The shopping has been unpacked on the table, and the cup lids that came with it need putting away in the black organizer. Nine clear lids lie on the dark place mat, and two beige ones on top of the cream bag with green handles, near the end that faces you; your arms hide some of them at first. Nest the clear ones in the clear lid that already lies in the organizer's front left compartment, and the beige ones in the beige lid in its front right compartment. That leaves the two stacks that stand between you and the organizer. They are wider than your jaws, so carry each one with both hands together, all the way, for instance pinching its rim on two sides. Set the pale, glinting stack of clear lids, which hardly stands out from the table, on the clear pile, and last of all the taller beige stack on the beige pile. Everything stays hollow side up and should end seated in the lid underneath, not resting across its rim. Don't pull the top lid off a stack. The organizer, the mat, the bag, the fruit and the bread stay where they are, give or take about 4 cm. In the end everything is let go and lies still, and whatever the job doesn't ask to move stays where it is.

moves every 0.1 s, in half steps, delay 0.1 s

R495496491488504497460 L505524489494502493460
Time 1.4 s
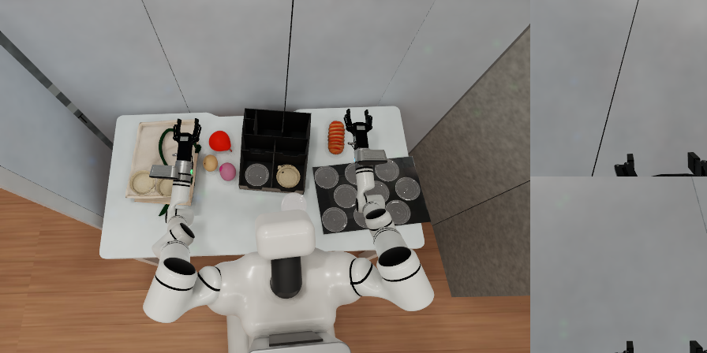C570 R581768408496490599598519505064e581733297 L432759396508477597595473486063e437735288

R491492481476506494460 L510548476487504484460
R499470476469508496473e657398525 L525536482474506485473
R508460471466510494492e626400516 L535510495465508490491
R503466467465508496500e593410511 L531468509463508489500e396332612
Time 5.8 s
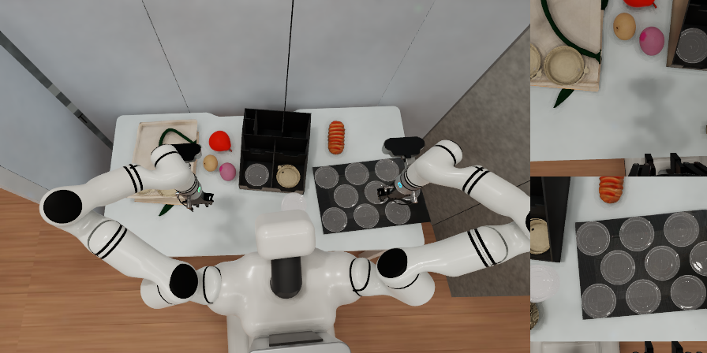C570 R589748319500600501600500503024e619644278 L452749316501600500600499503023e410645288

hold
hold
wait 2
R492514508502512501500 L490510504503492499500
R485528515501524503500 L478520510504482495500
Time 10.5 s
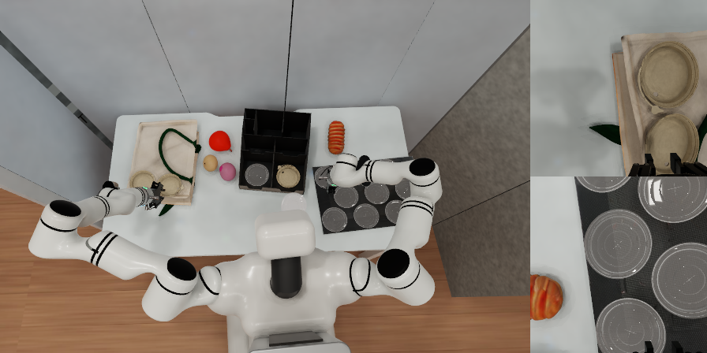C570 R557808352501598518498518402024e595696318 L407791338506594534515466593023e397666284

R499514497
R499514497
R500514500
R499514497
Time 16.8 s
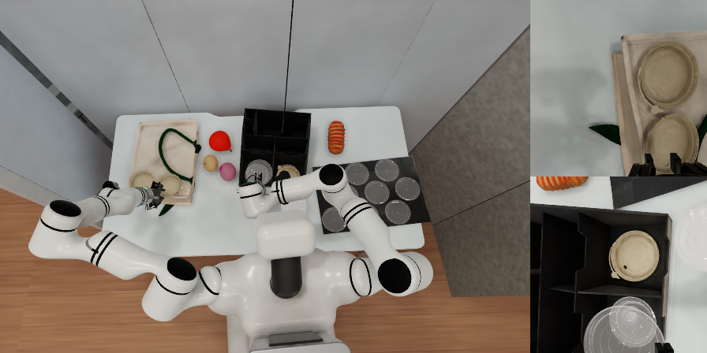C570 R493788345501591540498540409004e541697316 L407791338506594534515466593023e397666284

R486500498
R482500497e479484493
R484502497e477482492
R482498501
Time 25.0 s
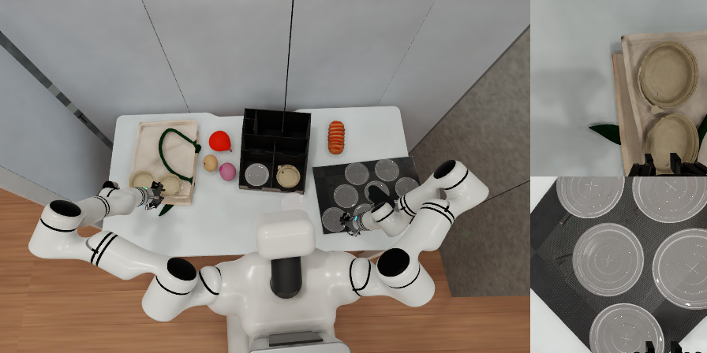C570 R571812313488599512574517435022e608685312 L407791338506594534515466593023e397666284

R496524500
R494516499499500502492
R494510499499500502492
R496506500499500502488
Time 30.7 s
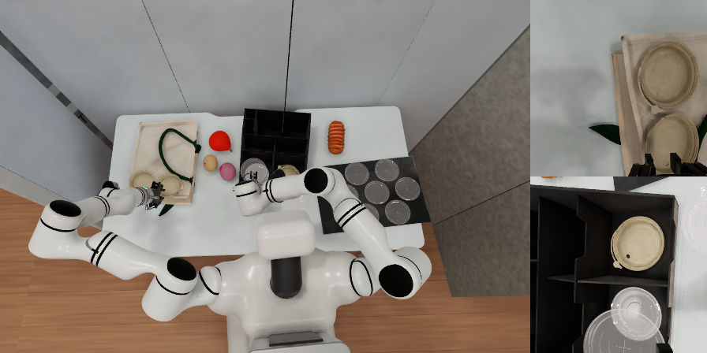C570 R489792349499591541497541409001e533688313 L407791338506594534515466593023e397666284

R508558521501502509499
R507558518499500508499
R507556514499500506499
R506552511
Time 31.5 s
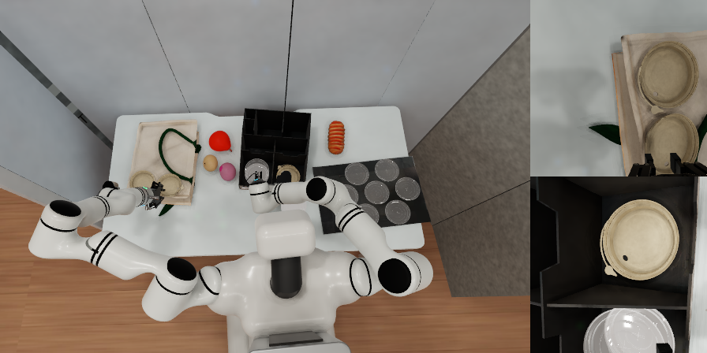C570 R491811356492590542494542409001e536703312 L407791338506594534515466593023e397666284

R502512496499500502514
R501506498499500502512
R502502501500500500509
R503500503
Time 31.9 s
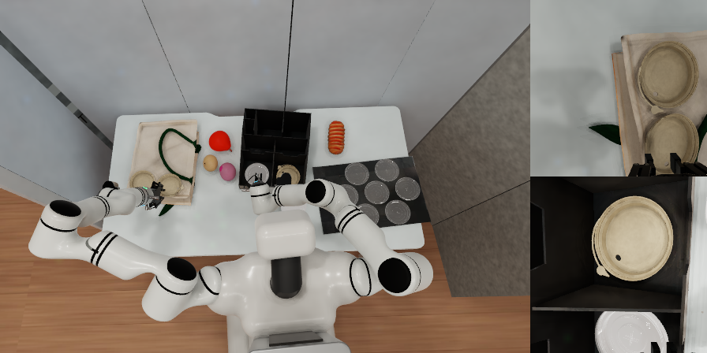C570 R490813355492591542494541409012e536704311 L407791338506594534515466593023e397666284

hold
hold
R501478498
R500454496
R499436491502500501510
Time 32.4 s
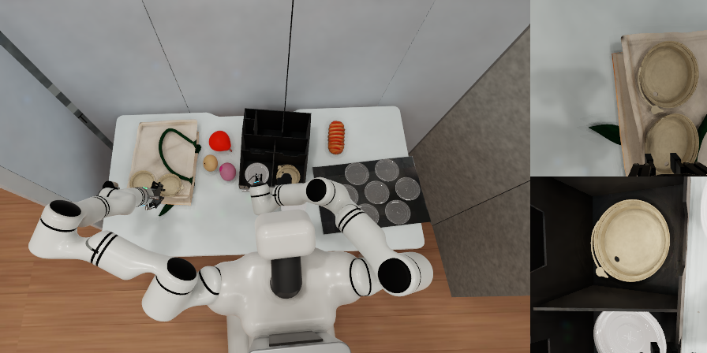C570 R491811354492591541494541409012e537702312 L407791338506594534515466593023e397666284

R499432482502500501510
R505434474500498500507
R514438473
R535454478499500497500
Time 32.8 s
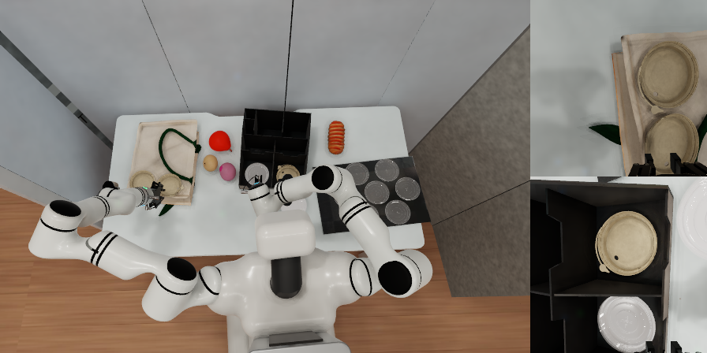C570 R491799347492591540493540408022e539691317 L407791338506594534515466593023e397666284

R551470482
R565488491496500498500
R570500493494500498500
R572504498496502498500
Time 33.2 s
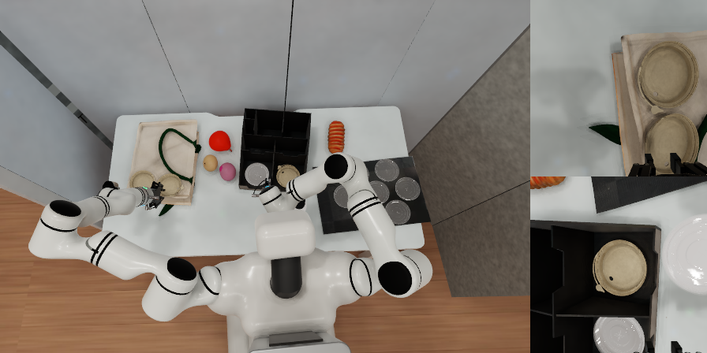C570 R502795342493592538495537407023e546685321 L407791338506594534515466593023e397666284

R570508495494500498500e562502518
R570508495494502498500e565504517
R571508496494504498500
R574510494494502498500
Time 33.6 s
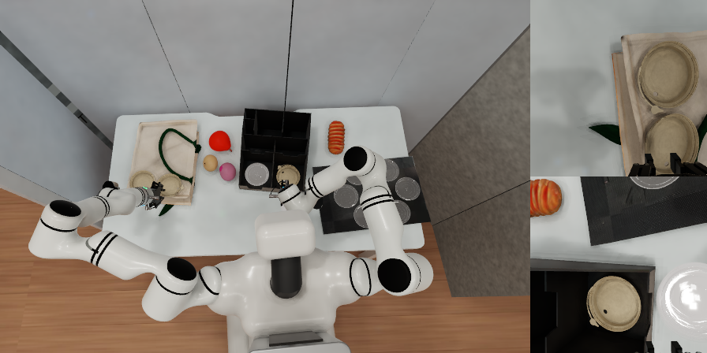C570 R516797340495594534496534406023e558685324 L407791338506594534515466593023e397666284

R571508496494500499500
R572508494
R571508496496502498500
R570510493494502498500
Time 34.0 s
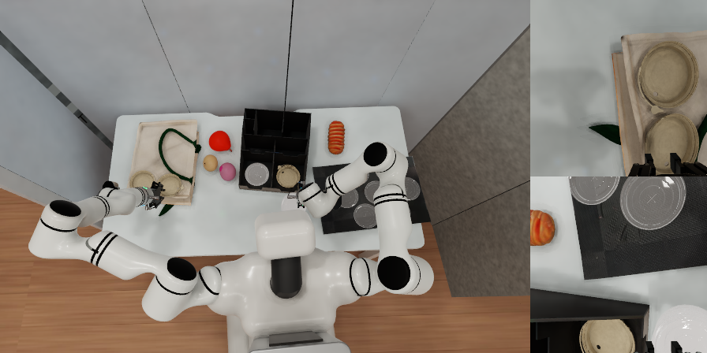C570 R531799338496595530496530405023e569683325 L407791338506594534515466593023e397666284

R570508495494502498500
R572508494494502498500
R572508494494502498500
R572508494494500498500
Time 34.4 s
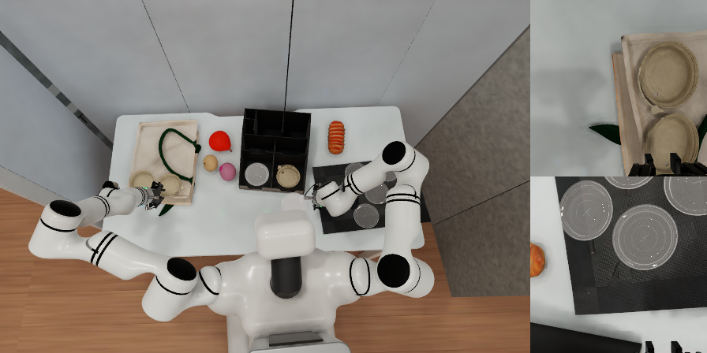C570 R545801336498597526497526403023e580682324 L407791338506594534515466593023e397666284

R570508493494500498500e561494485
R572508494494502498500e560494482
R571510491496504500500
R545504495
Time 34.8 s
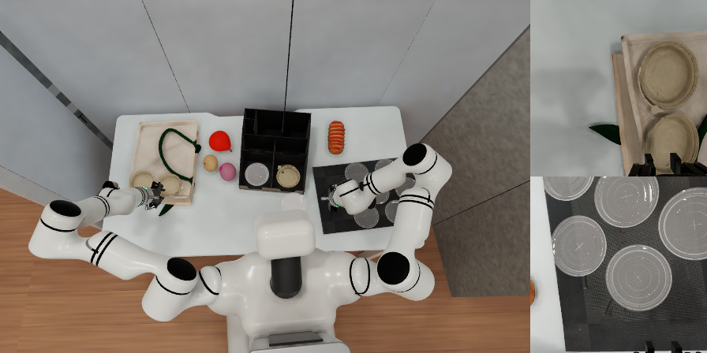C570 R559803334499598522498522402023e591681322 L407791338506594534515466593023e397666284

R536504496498502499500
R536504496496500498500
R542504498
R532502501
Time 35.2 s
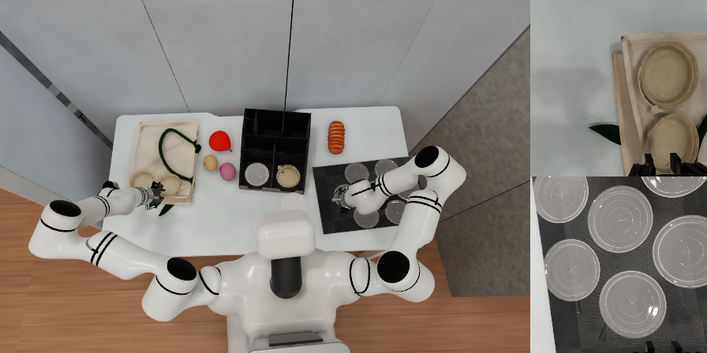C570 R567805333500598519498519402023e597680319 L407791338506594534515466593023e397666284

R526504500498500499500
R520502498
R517500501
R517502501
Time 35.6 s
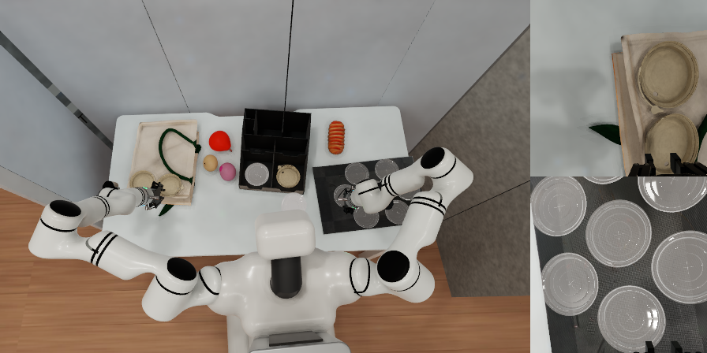C570 R571805332500598518498518402023e599679318 L407791338506594534515466593023e397666284

R518502499498500499500
R518502499
R514500502
R508500501
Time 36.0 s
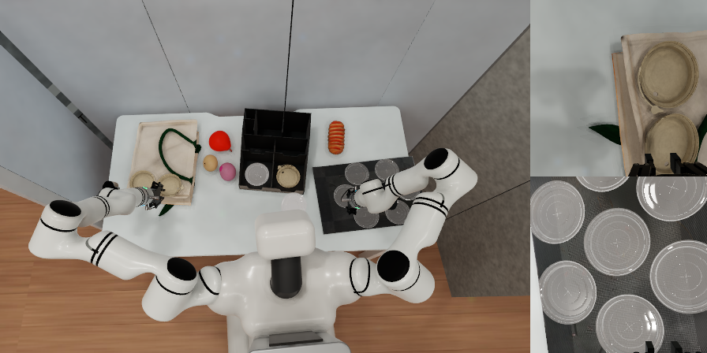C570 R574806332500598517498517402023e601678317 L407791338506594534515466593023e397666284

R504500502
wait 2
R503518503
R503536503
R498540495
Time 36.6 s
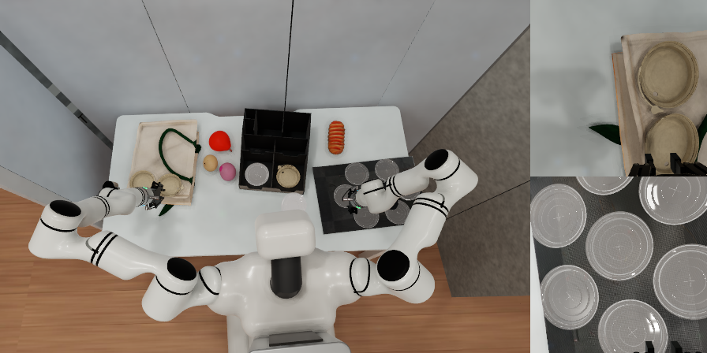C570 R576808333500598518498518402023e601680317 L407791338506594534515466593023e397666284

R497538492
R496532494
R495526496
R495518496498500499491
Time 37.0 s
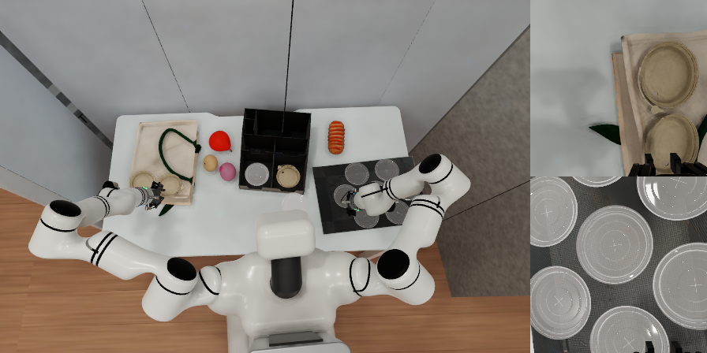C570 R576815333500598518498518402023e601686317 L407791338506594534515466593023e397666284

R497510497498500499491
R497506497500500500488
R496504500500500500492
R496504498500500500489
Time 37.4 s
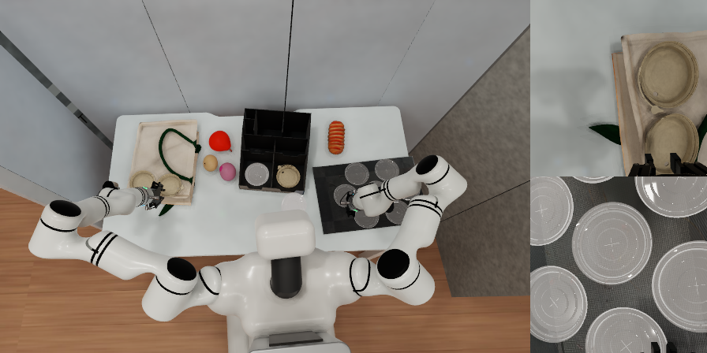C570 R576816332501598518497518402009e600688317 L407791338506594534515466593023e397666284

R496502498500500500494
R496478498508500501500
R496456498517500501500
R497442501520500498500
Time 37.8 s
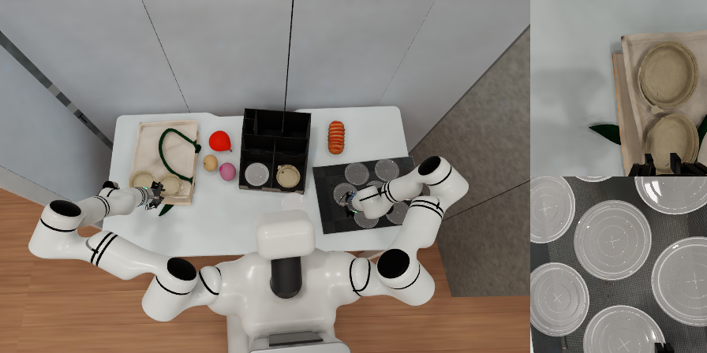C570 R574814332500598522497522402004e602688316 L407791338506594534515466593023e397666284

R492438503522500499497
R467446506515498500497
R454460506507500499497
R436466512
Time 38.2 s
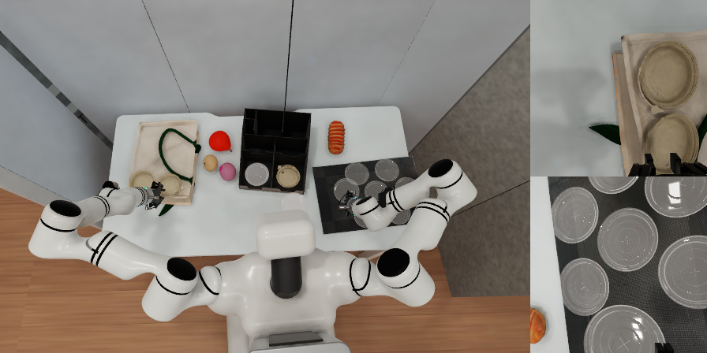C570 R571802333502594534497534406004e604687314 L407791338506594534515466593023e397666284

R432470506
R432470506
R431472508502498501497
R433474509
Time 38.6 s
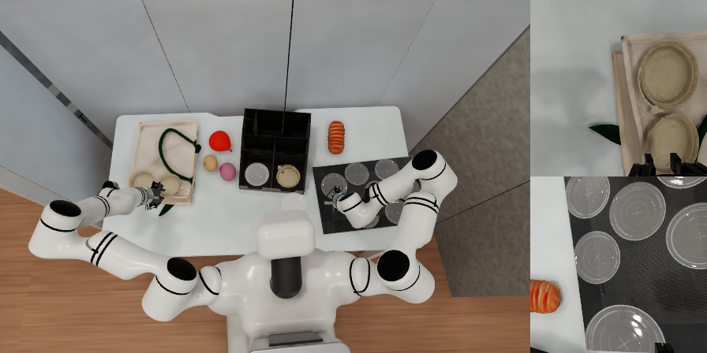C570 R558796335502594535497535406004e595685320 L407791338506594534515466593023e397666284

R434474507
R433476509502498501497
R431478510
R430484507503498499497
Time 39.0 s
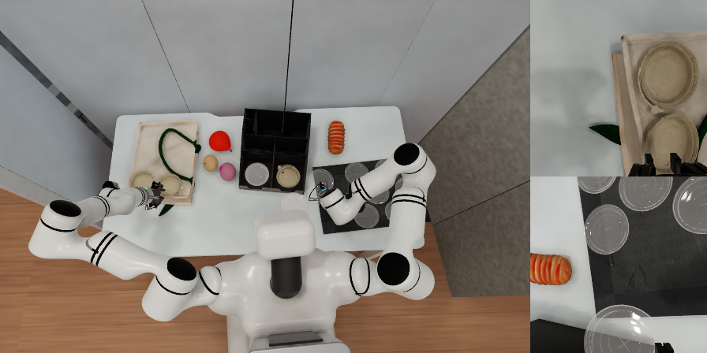C570 R545791338501593536497536407004e583684324 L407791338506594534515466593023e397666284

R430486507
R429492504
R430494507e443514502
R430498507502500501497e444518498
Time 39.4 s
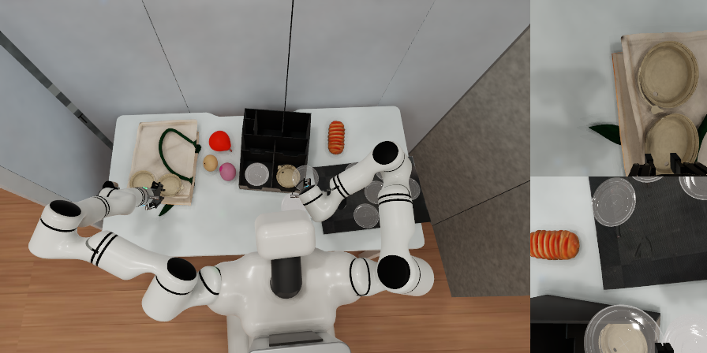C570 R532788340501593537497537407004e571684325 L407791338506594534515466593023e397666284

R431502503
R429502503
R429500504501498498497
R429500504
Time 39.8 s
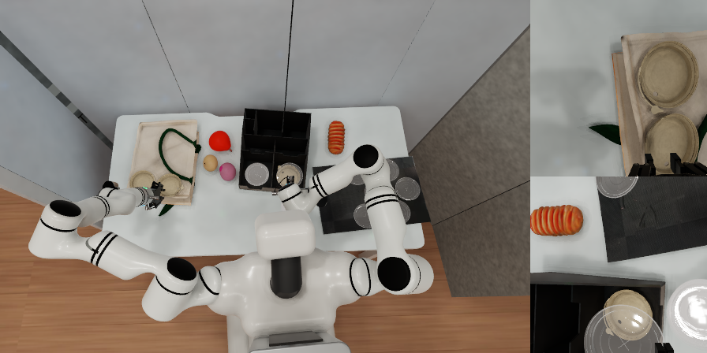C570 R518788343502592538497539408004e559686324 L407791338506594534515466593023e397666284

R428502502502498501497
R429502503
R432502502
R455502498
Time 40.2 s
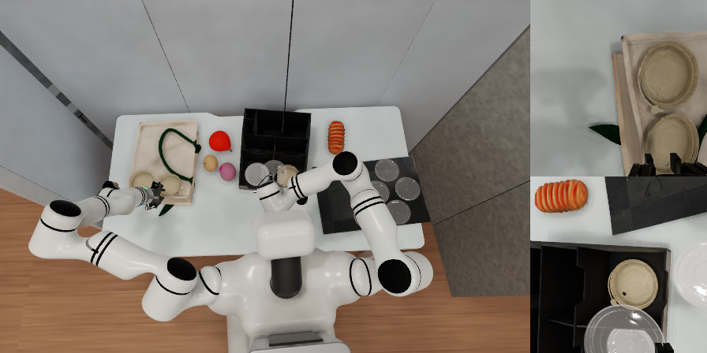C570 R504788345502592540497540408004e548688321 L407791338506594534515466593023e397666284

R465504496
R461502499
R460500498502498501497
R468502497
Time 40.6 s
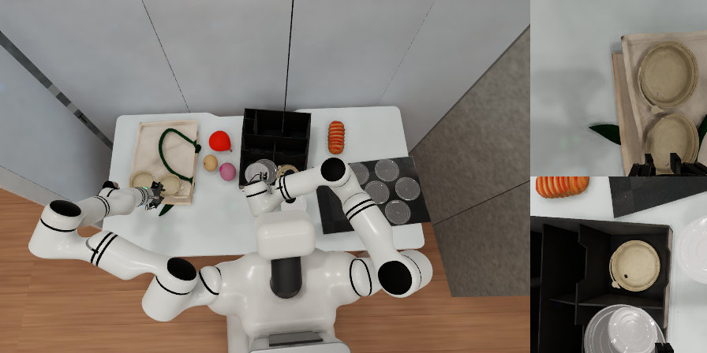C570 R497788346502592540497540408004e541689318 L407791338506594534515466593023e397666284

R475502498
R479502498
R480502496
R480502496
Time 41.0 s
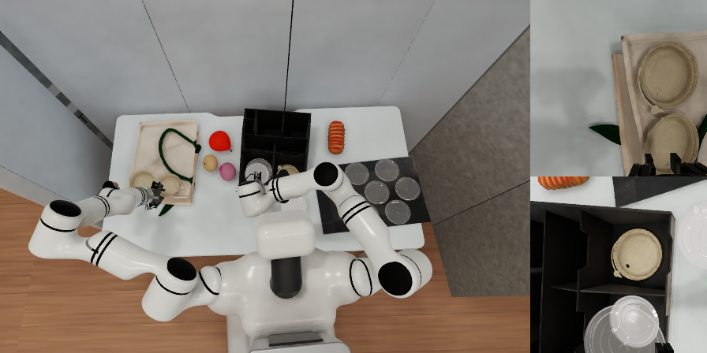C570 R492788347501591541497541409004e537690316 L407791338506594534515466593023e397666284

R482500497
R482500497
R486502496
R492502494
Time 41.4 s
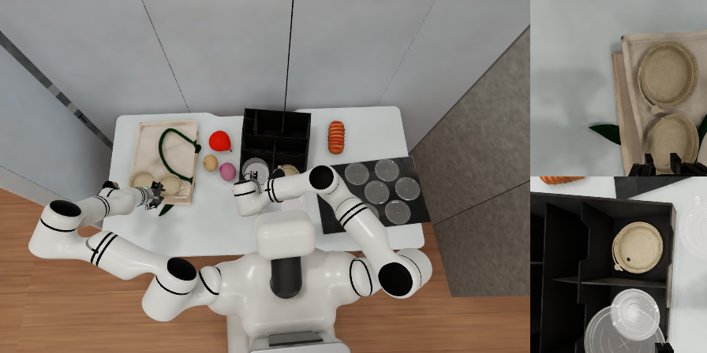C570 R489788347501591541497541409004e535691314 L407791338506594534515466593023e397666284

R496502494e491492496
R498500495e493490497
R498496499
hold
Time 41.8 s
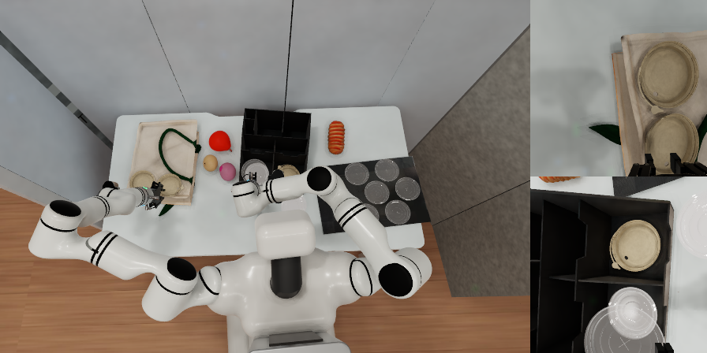C570 R489788346501591540498540409004e534690314 L407791338506594534515466593023e397666284

hold
hold
hold
hold
hold
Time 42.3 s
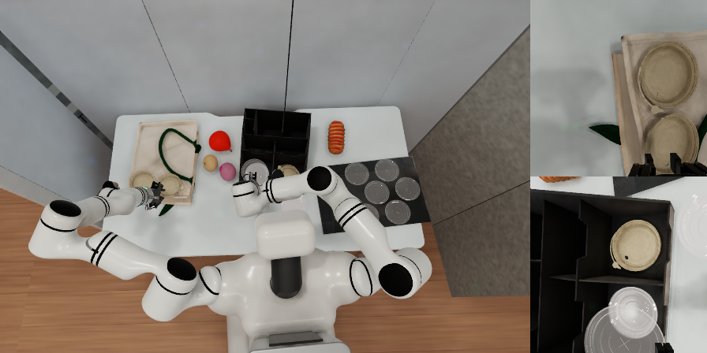C570 R489788346501591540498540409004e534690314 L407791338506594534515466593023e397666284

hold
R501518509499500502497
R504536517497498503497
R507550520494498504497
R506556522493498506497
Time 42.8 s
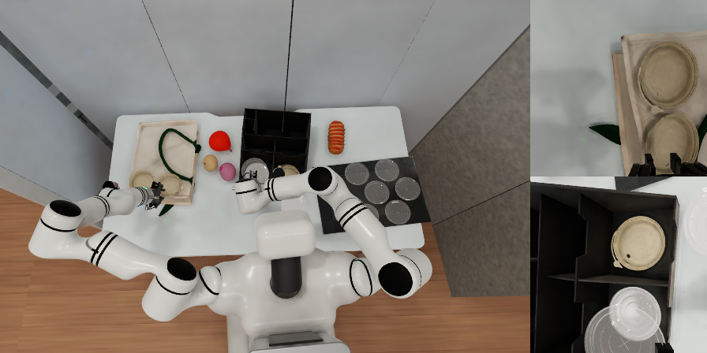C570 R489792349499592539498539408004e535692314 L407791338506594534515466593023e397666284

R507558520495498507497
R507558518495498507497
R506556511494498504497
R505554509
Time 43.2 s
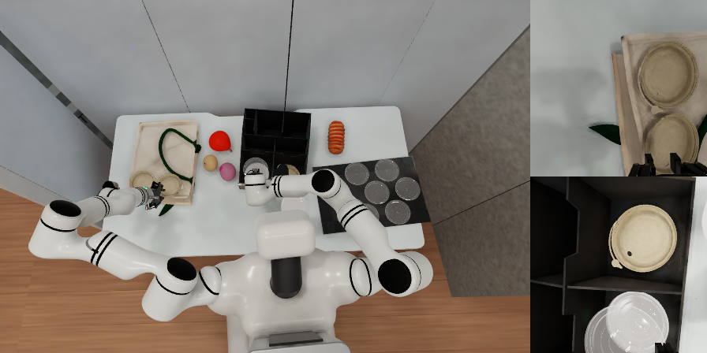C570 R490803354494593536499536407004e538700314 L407791338506594534515466593023e397666284

R502548501
R501542494
R501532494
R501524492
